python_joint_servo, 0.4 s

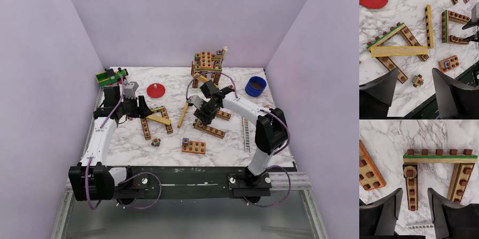R joints 32 103 80 -50 -12 -33, 306 -98 95, 11 31 -94, 92 -40 -3, 51. L joints 1 67 55 -33 35 -1, 297 216 199, 59 -55 -58, -37 -83 41, 66. Camera -161 69 939, 48 -3 -87, -1 -100 2
right.servo_j([0.553, 1.796, 1.389, -0.876, -0.208, -0.574])
right.gripper.move(0.051)
left.servo_j([0.013, 1.161, 0.961, -0.584, 0.603, -0.013])
left.gripper.move(0.066)

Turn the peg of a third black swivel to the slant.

right.servo_j([0.696, 2.139, 1.903, -1.318, 0.001, -0.466])
right.gripper.move(0.047)
left.gripper.move(0.065)
